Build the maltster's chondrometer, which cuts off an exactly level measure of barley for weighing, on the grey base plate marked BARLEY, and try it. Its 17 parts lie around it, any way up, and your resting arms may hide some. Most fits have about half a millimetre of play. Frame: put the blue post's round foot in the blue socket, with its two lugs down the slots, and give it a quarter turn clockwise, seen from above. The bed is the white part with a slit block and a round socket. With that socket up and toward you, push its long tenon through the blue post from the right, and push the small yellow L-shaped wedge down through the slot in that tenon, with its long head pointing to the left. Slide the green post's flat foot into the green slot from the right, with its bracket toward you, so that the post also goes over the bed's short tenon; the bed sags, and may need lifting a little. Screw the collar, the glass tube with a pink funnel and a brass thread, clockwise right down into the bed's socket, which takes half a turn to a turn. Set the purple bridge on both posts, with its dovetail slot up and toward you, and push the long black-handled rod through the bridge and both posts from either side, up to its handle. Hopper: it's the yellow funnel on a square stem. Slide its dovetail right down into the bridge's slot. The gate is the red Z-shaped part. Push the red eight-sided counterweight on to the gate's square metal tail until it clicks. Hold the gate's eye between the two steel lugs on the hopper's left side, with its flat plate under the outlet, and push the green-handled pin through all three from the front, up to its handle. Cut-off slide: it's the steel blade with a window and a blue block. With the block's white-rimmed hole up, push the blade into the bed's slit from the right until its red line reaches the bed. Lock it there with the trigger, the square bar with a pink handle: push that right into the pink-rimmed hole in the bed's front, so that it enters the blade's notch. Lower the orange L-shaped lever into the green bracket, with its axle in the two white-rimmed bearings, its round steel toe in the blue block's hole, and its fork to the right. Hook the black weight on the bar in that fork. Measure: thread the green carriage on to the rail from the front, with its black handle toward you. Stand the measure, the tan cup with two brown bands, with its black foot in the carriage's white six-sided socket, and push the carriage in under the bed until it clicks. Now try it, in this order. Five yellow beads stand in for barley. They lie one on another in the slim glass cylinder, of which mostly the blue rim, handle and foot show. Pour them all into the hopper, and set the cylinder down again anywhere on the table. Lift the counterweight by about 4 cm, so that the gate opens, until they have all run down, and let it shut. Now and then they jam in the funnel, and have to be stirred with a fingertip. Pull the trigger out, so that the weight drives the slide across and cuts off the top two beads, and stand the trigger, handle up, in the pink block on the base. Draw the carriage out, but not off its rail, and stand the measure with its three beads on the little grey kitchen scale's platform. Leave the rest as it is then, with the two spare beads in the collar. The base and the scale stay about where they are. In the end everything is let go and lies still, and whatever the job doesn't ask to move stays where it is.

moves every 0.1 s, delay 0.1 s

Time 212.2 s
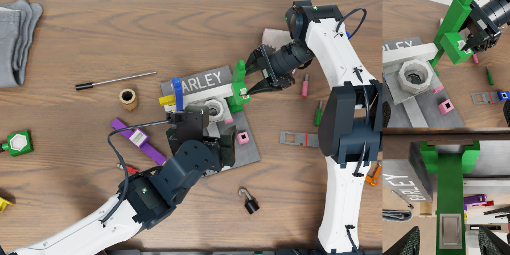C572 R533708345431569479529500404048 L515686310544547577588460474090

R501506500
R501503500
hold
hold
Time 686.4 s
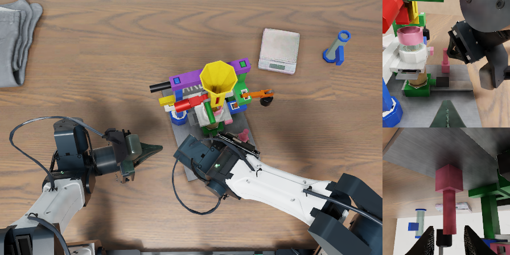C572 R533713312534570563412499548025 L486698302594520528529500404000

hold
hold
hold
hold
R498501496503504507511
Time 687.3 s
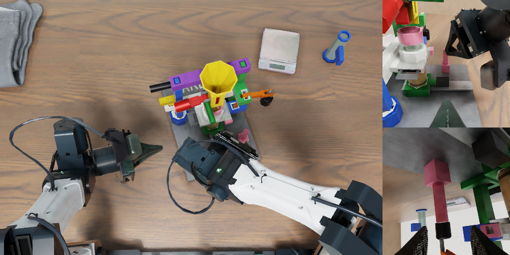C572 R530710310527569567418481553035 L486698302594520528529500404000

R500512486503514521500
R500511488503515522500
R500511488502515522500
R499511489501515522500
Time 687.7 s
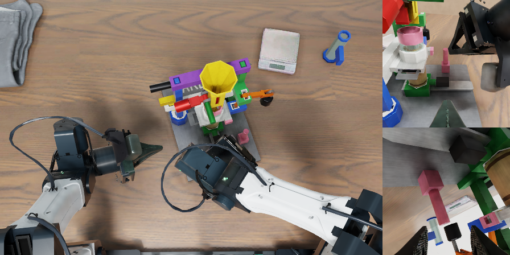C572 R529710308520570568435458563035 L486698302594520528529500404000

R499511489501515522500
R499511490501515522500
R500512490500515522500
R500512491500515522500
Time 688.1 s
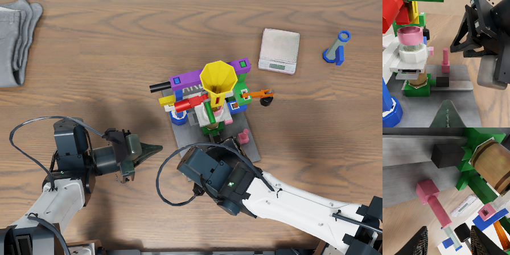C572 R527709307514571569456442568035 L486698302594520528529500404000

R500513491500515522500
R501513492499516521500
R502514492499516521500
R502514493499516522500
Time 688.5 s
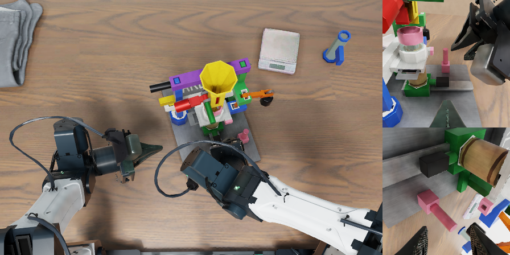C572 R525710306508571570481432571035 L486698302594520528529500404000

R502515493499516522500
R503515493498516522500
R503516493497516522500
R504517493497516522500
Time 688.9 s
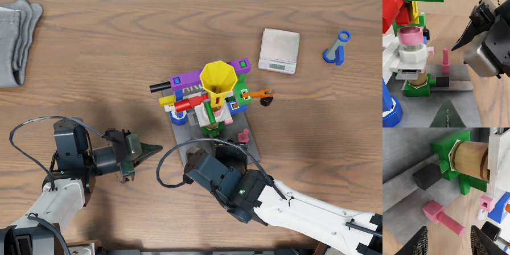C572 R524710306502571571508429570035 L486698302594520528529500404000

R503517493497516522500
R504518493497516522500
R504518494497516522500
R505518495496516522500
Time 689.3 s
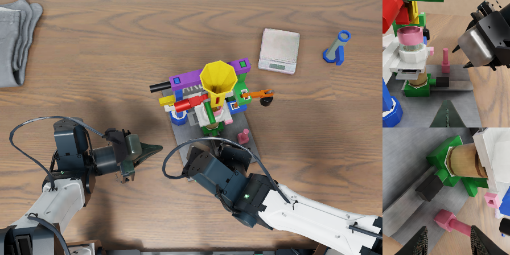C572 R523712305497570572531433567035 L486698302594520528529500404000

R505518495496516522500
R505518496496516522500
R506519495496516522500
R506519496495516522500
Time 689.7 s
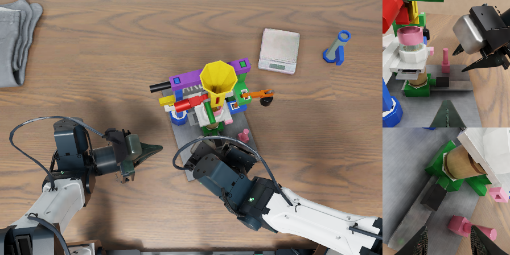C572 R521714305492568573556443560035 L486698302594520528529500404000

R506519496495516522500
R505518496495516523500
R505519496494515522500
R506519496494515522500
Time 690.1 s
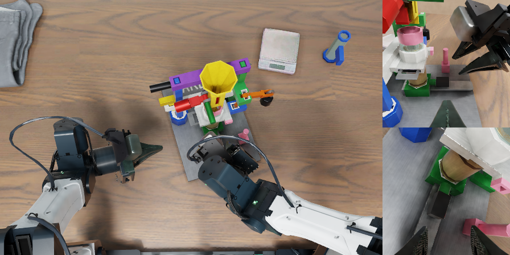C572 R520715306486566574576459550035 L486698302594520528529500404000

R505519497494515522500
R505520497493515522500
R505521497492514521500
R505523497491514520500
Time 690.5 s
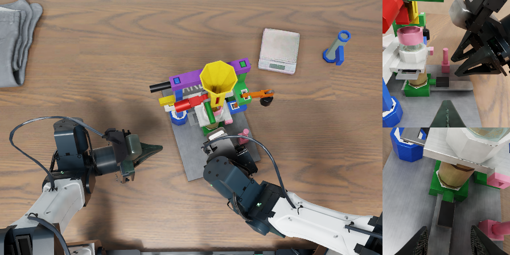C572 R518715307480562576592484537035 L486698302594520528529500404000

R505524497491513520500
R507523496492510514500
R509522494493506506500
R509521493494503501500
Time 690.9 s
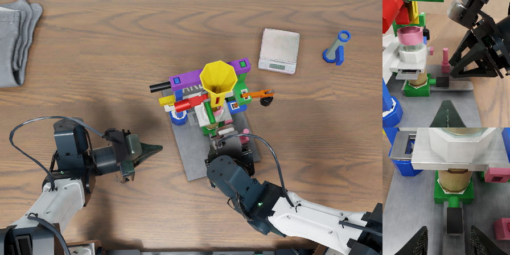C572 R517716308477560576596500529035 L486698302594520528529500404000

R509520494495501499500
R509520494495500498500
R509519494495500498500
R507515495496500498500
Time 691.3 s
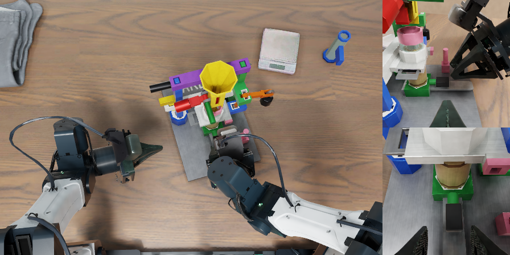C572 R519718307478563575596501528035 L486698302594520528529500404000

R503508497
R501504499
hold
hold
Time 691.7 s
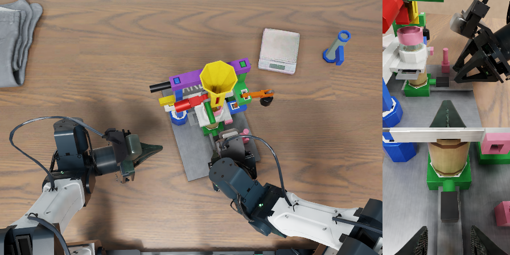C572 R519720306478564574596501528035 L486698302594520528529500404000

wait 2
R499503505
R498507509
R498507507
R496505507
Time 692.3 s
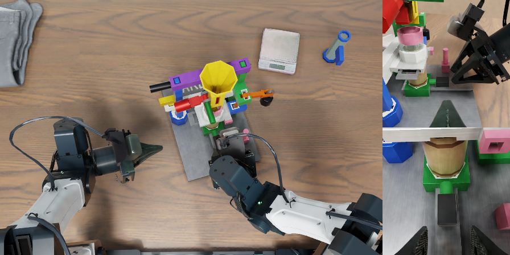C572 R520723308479565573597501526035 L486698302594520528529500404000

R494502509
R494501509
R493500509
R491497510502498500500
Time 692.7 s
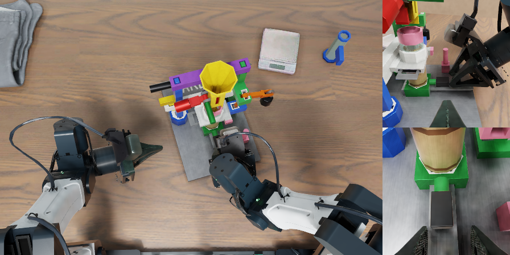C572 R520726309480566573597501526035 L486698302594520528529500404000

R491497511502498500500
R490496512503498500500
R490497512502498500500
R491497509
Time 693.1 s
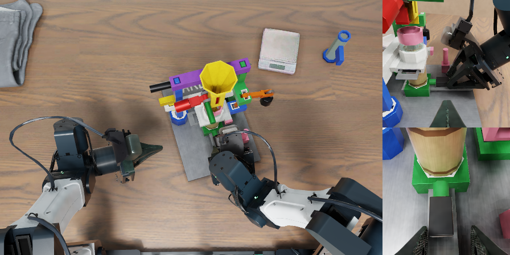C572 R520727311480565574597501526035 L486698302594520528529500404000

R492496508
R493494507
R493492507502498500500
R493492507
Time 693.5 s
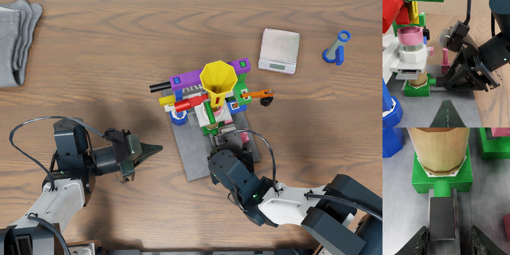C572 R519728311479566573596501526035 L486698302594520528529500404000

R493492507503499500500
R494493506
R496496503
R498498502
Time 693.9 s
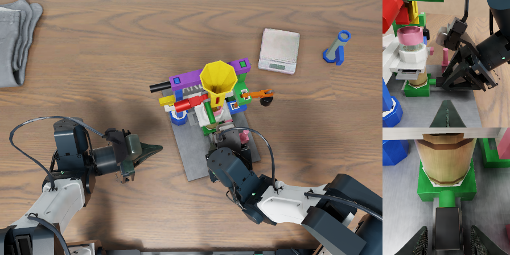C572 R518726313478564574596501527035 L486698302594520528529500404000

hold
hold
hold
hold
